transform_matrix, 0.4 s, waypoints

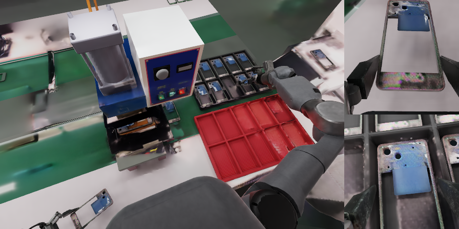R 595 -686 19, 58 -3 -82, -5 -100 0, 81. L 179 361 73, 28 -77 -58, -94 -34 1, 76. Camera 95 -4 880, 44 -16 -88, -34 -94 0
right matrix: 0.816 -0.048 0.576 0.595 -0.039 -0.999 -0.027 -0.686 0.577 -0.001 -0.817 0.019; gripper: 0.081
left matrix: 0.204 -0.939 0.276 0.179 -0.541 -0.343 -0.768 0.361 0.816 0.008 -0.578 0.073; gripper: 0.076

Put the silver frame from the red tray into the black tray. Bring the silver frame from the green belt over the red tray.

right matrix: 0.818 -0.045 0.574 0.595 -0.037 -0.999 -0.026 -0.684 0.574 0.000 -0.819 0.043; gripper: 0.082
left matrix: 0.187 -0.947 0.261 0.180 -0.546 -0.321 -0.774 0.326 0.817 0.002 -0.577 0.073; gripper: 0.064
